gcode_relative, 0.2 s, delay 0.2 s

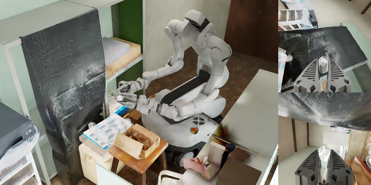R 560 -75 229, 86 43 28, 29 4 -96, 51. L 572 -24 235, 69 -71 17, -28 -4 96, 43. Camera 1290 1246 1272, -46 -68 -56, -83 56 0

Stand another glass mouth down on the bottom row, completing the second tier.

T1 G91 G1 X-8.7 Y-8.1 Z-2.7 A0.0 B0.0 C-0.1 S66.2
T2 G91 G1 X1.6 Y8.8 Z1.6 A0.0 B0.0 C0.0 S31.1
